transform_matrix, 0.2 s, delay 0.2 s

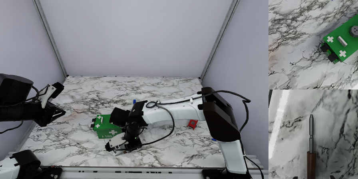R 119 20 35, -6 17 -98, 94 34 0, 32. L 163 286 236, 59 -39 -71, -54 -84 0, 18. Camera -175 -1 643, 76 0 -65, 1 -100 1
right matrix: -0.338 0.939 -0.064 0.119 0.924 0.344 0.166 0.020 0.178 -0.003 -0.984 0.035; gripper: 0.032
left matrix: 0.598 -0.544 0.589 0.163 -0.384 -0.839 -0.386 0.286 0.704 0.004 -0.710 0.236; gripper: 0.018

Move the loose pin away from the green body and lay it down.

right matrix: -0.330 0.942 -0.059 0.116 0.927 0.335 0.169 0.020 0.179 0.001 -0.984 0.016; gripper: 0.031
left matrix: 0.598 -0.544 0.589 0.163 -0.384 -0.839 -0.385 0.286 0.704 0.004 -0.710 0.236; gripper: 0.019
